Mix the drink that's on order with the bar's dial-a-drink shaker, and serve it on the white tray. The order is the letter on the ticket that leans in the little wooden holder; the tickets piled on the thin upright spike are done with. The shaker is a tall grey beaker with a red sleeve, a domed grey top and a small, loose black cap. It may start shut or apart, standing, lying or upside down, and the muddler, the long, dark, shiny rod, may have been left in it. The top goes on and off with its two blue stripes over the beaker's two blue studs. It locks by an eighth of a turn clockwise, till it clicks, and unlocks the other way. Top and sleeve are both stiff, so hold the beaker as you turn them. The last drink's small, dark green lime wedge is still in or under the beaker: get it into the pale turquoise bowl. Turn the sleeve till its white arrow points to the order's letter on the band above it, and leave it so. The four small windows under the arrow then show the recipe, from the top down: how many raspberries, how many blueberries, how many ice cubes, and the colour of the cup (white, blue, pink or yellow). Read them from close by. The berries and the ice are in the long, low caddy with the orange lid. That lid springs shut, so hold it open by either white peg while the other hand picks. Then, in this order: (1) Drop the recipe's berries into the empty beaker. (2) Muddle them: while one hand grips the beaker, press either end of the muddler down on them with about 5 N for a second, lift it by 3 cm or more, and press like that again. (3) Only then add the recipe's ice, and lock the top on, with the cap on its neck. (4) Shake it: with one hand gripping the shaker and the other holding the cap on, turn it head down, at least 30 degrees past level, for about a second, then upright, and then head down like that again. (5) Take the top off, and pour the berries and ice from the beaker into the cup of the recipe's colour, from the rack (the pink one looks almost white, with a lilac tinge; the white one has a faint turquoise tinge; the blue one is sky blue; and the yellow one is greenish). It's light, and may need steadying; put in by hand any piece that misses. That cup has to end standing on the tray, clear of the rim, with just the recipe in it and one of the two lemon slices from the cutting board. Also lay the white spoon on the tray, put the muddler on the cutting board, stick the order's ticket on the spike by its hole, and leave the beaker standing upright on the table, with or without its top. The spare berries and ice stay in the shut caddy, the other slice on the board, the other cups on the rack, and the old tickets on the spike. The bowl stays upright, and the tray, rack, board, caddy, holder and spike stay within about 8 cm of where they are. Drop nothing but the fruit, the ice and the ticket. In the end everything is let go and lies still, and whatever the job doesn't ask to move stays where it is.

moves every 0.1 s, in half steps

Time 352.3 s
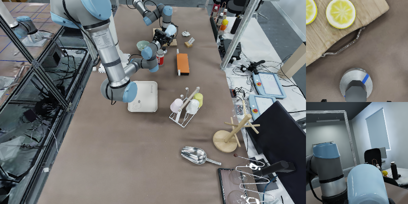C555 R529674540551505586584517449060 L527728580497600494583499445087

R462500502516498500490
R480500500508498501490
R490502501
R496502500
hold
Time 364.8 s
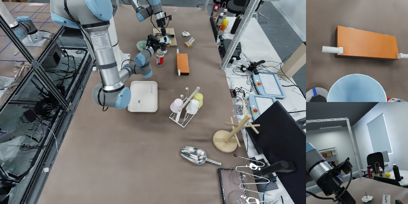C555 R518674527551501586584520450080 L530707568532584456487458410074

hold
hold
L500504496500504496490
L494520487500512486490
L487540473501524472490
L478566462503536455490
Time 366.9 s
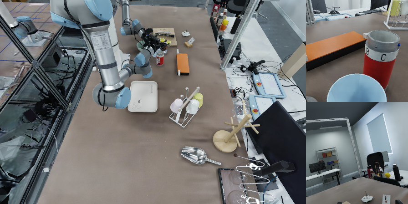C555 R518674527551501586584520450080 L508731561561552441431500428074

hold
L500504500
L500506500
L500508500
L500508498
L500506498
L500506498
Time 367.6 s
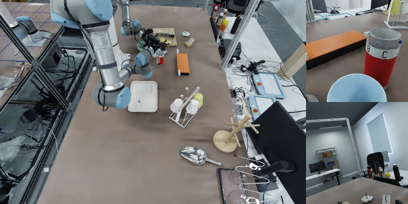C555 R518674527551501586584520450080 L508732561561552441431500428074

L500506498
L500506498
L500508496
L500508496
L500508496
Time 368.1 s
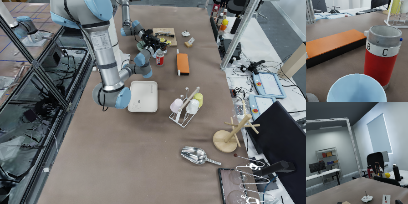C555 R518674527551501586584520450080 L508733561561552441431500428074

L500506496
L500506498
L500504498
hold
hold
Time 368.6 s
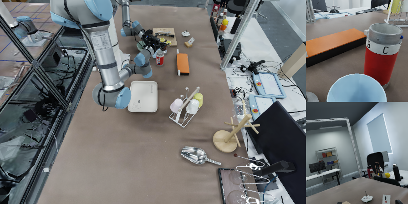C555 R518674527551501586584520450080 L508734561561552441431500428074

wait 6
R500492500500500500507
R500484500500500500507
R500484500500500500507
R500486498500500500507
R500490498
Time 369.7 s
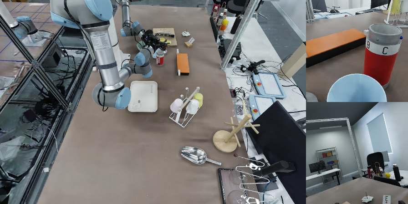C555 R518673527550501586584520450087 L508734561561552441431500428074

R500494498
R500494498
R502496498
R502496498
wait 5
R500500500502500504500
R498504502505502509500
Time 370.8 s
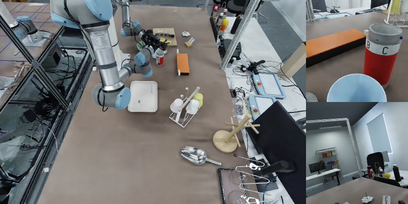C555 R518672527551501586584521450087 L508734561561552441431500428074

R498508502508502517500
R496512502511504525500
R494518505514504533500
R493522505516504538500
R493526505519506546500
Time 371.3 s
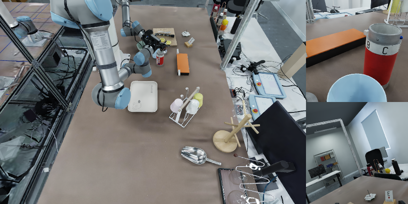C555 R518674527552503585580535450087 L508734561561552441431500428074

R491528505522506552500
R491530505525508558500
R491534505527508563500
R489536505530510567500
R489538505532512571500
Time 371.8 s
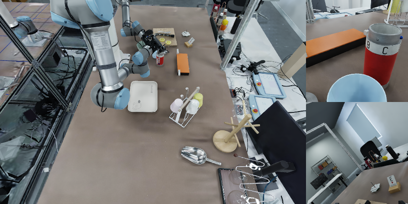C555 R517678528554508584563563454087 L508734561561552441431500428074

R486540504534514573500
R486540504537516576500
R486542504539518578500
R486542504539520580500
R484544502541520580500
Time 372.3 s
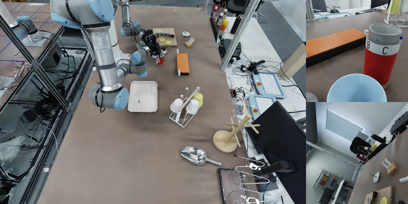C555 R515684528557514581528589465087 L508734561561552441431500428074

R484544502541522582500
R482544500541524580500
R482544500541524580500
R482544500541526580500
R482544498543528578500
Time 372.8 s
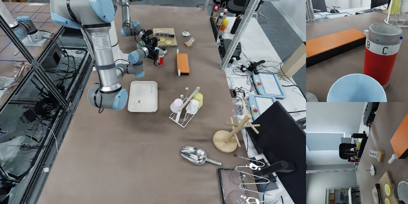C555 R513690528559521578485598485087 L508734561561552441431500428074

R482542498543528576500
R482542498542528572500
R481540496540528570500
R483538496538528566500
R483536496537528562500
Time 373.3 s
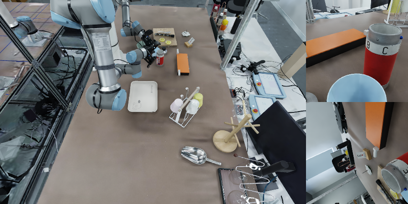C555 R511696527561527574449585511087 L508734561561552441431500428074

R483534496535528558500
R483532496532526555500
R483530496530524549500
R485528496527522545500
R486524498525522539500
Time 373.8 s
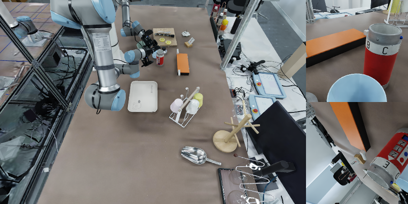C555 R509701526563532571431565532087 L508734561561552441431500428074

R488522497522518534500
R490518497519516528500
R492514499515512522500
R494510499510510515500
R494508501507506509500
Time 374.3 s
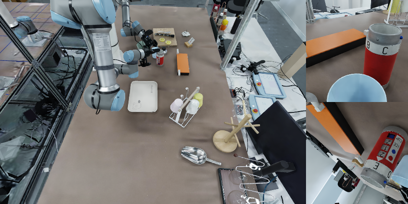C555 R508703526564535569426551543087 L508734561561552441431500428074

R496506500503504506500
R496504500
R496504500
R496502500
R496502502
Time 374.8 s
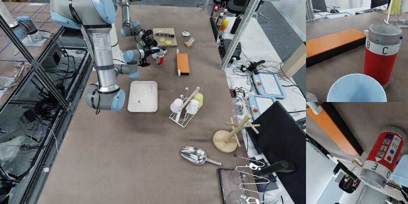C555 R508703526564535568425550544087 L508734561561552441431500428074

R496502502
R496502502
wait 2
R496504500502500504500
R496514500507506511500
R494528499517512522500
R489544495524520534500
R485560494531526543500
R483568492536532550500
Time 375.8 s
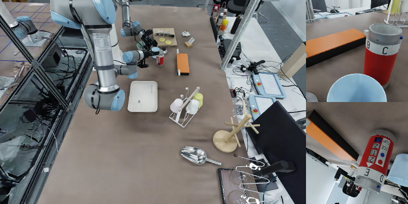C555 R506708525564537567423535554087 L508734561561552441431500428074

R481570492538534552500
R481568492538534552500
R483562492533532547500
R487548493526524535500
R491534495517516522500
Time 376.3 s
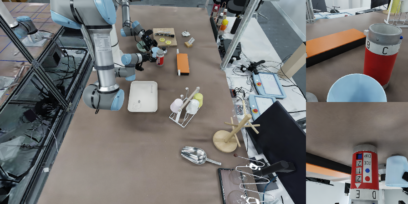C555 R504717524565542563429505570087 L508734561561552441431500428074

R494520497510510513500
R498512498505506507500
R498506500
R500504500
hold
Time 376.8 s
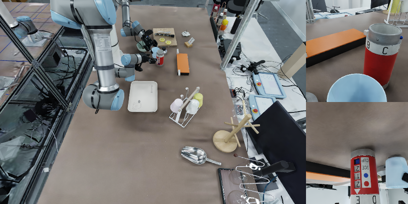C555 R503719524565543563431500572087 L508734561561552441431500428074

hold
hold
hold
R518518520
R564550563
R608574604
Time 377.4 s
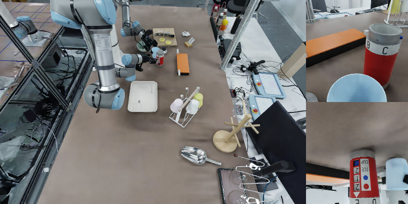C555 R505722527565543562431500572087 L508734561561552441431500428074

R623574613
R601556591
R569534561
R540516532
R520506516
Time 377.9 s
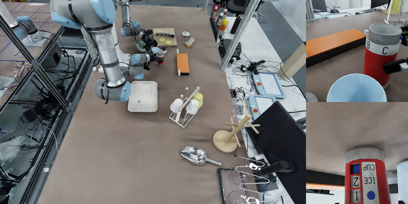C555 R519730539565543562431500572087 L508734561561552441431500428074

R509502505
hold
R497498494
R495496494
R495496493
R495496493
R495496493
R495496494
R495496494
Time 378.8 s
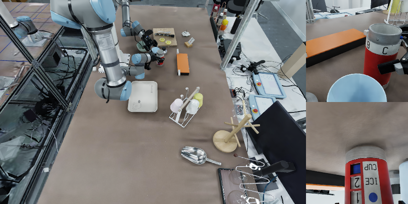C555 R520730540565543562431500572087 L508734561561552441431500428074

R495496494
R496498496
R496498496
R496500496
R496500496
R496500496
R496500496
R496500496
R496500498
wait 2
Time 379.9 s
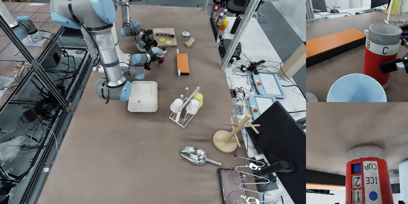C555 R520730539565543562431500572087 L508734561561552441431500428074

hold
R500500500500498500460
R500500500500498500460
R500500500500498500460
hold
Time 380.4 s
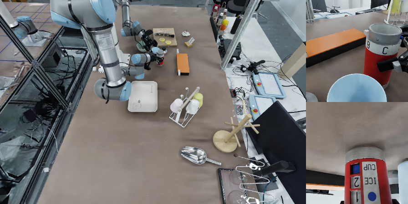C555 R519730540565543563431500572070 L508734561561552441431500428074

R502498500500500500460
R502500500500500500460
R502500500500500500460
R502500500500502500460
hold
hold
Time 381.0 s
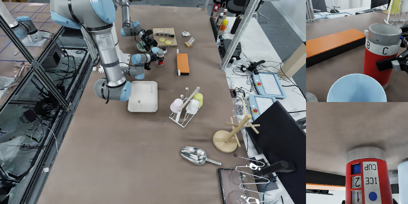C555 R519730539565543563430500572068 L508734561561552441431500428074

hold
hold
hold
hold
hold
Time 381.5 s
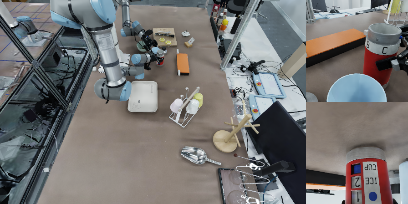C555 R520730539566543562431500572068 L508734561561552441431500428074

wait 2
R498480500
R498462500
R498430500
R500406500
R502418498
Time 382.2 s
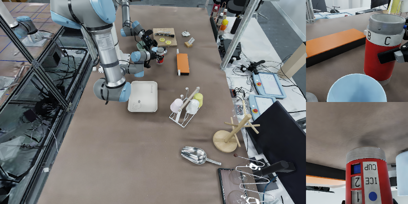C555 R519723540565543562431500572068 L508734561561552441431500428074

R504440498
R504464498
R504480498
R502488498
R502492498
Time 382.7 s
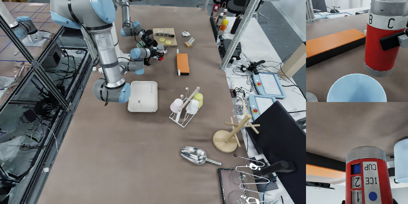C555 R519718540565543562431500572068 L508734561561552441431500428074

R502494500
R502496500
R502496500
R502496500
R502496500500498498490
R504498504497496494490
R505498507493492489490
R508500513488486483490
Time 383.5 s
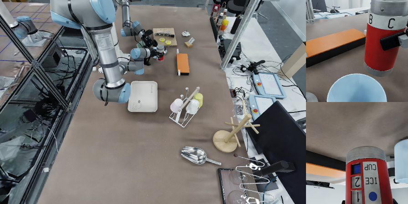C555 R519718540565543563430502571068 L508734561561552441431500428074

R510500519481480476490
R513500523477476470490
R515502528472472465490
R518502532467468457490
R520502536464464452490
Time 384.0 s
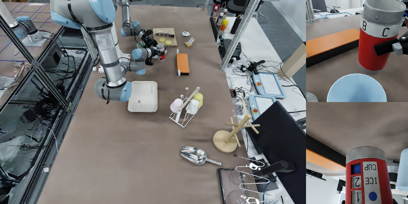C555 R521718543564541565424522560068 L508734561561552441431500428074

R521502540460462448490
R523500542457460444490
R523500544457458440490
R523498544455458437490
R523498544454456435490
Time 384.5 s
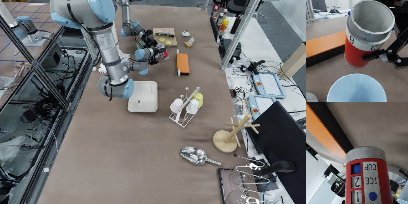C555 R524719550561538570425556535068 L508734561561552441431500428074

R523496544454458435490
R523496544456458434490
R523494542458460434490
R523494540461462436490
R522492538463464438490
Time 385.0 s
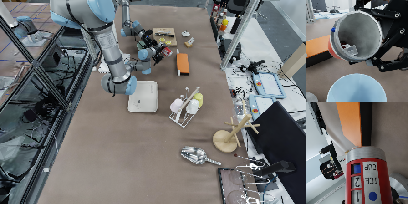C555 R527719556558535574444583505068 L508734561561552441431500428074

R520492534465466442490
R519492530468470445490
R517492526473474453490
R515492522475478459490
R512492519482482468490
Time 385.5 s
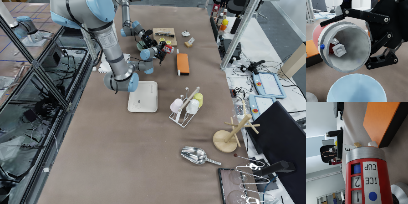C555 R529719561555532577469594483068 L508734561561552441431500428074

R510492513487486475490
R507492509492492485490
R505494506495496491490
R504494502497498494490
R504494502
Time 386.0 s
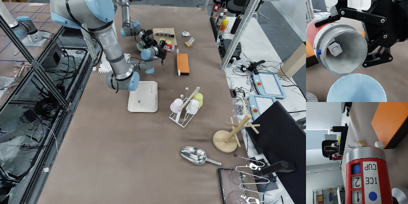C555 R530719562554531578478595477068 L508734561561552441431500428074

R504496500
R504494500
R502494500
R502494500
R502494500
R502494502500498496490
R500492504497494490490
R497490508490490481490
R491488513485484472490
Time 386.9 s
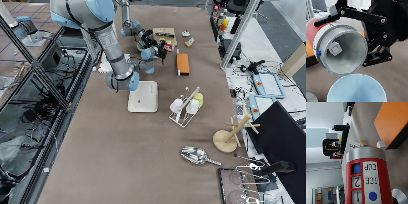C555 R529718562554531578482595475068 L508734561561552441431500428074

R488486515477480460490
R484484520472474449490
R479482525467472441490
R475480527465468436490
R473478527462468432490
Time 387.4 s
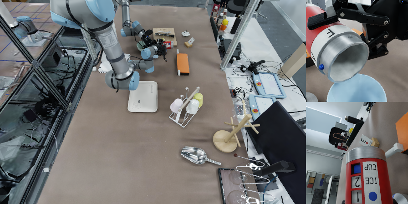C555 R527716565552529580511591460068 L508734561561552441431500428074

R473478527462468430490
R473476527464468432490
R475476527467470435490
R479478525471474441490
R482482520476478450490
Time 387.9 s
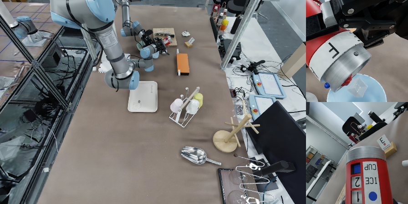C555 R524713568549527583546572449068 L508734561561552441431500428074

R486486516484484464490
R489490511489490477490
R493494507494494487490
R496496504497496492490
R496496504
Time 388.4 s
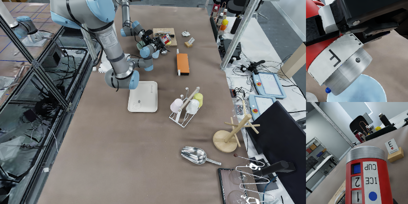C555 R522712570548527584558562447068 L508734561561552441431500428074

R498494502
R498496502
R498496502
R498496502
R498496502
R500496502502500502490
R504498500505504507490
R512498497508508515490
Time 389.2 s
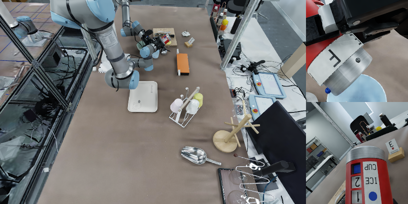C555 R522712570548526584557563448068 L508734561561552441431500428074

R519500492511516527490
R529500487512522537490
R538500482517530546490
R545502475520536552490
R551504470523540558490
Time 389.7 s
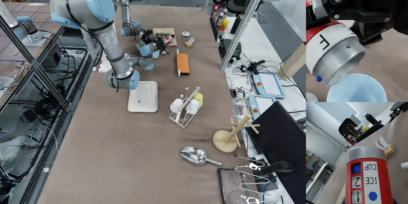C555 R526712568552530580537576447068 L508734561561552441431500428074

R554504466527544561490
R556502463529548563490
R556502459531550563490
R554500460533550561490
R552500458533550557490
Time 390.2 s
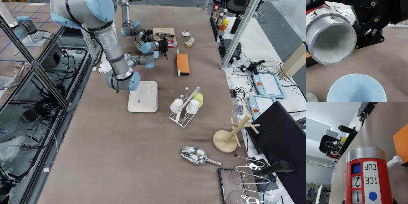C555 R534713563560537571497590456068 L508734561561552441431500428074

R550498458532548551490
R544498461529546545490
R538498463526540537490
R531498468521534530490
R523498475517524522490
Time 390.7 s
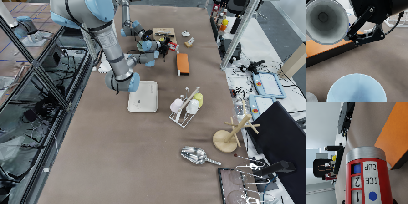C555 R540712558566541563468591473068 L508734561561552441431500428074

R516498484510516515490
R511500489505510507490
R507500493502504504490
R506500495
R504500496
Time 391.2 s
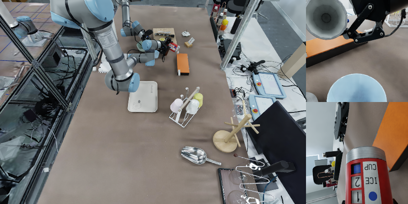C555 R541712557567543561463590478068 L508734561561552441431500428074

R504500496
R504500496
R504500496
R504500496
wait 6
R498502500502502502490
R498504496507504505490
R497508490513506513490
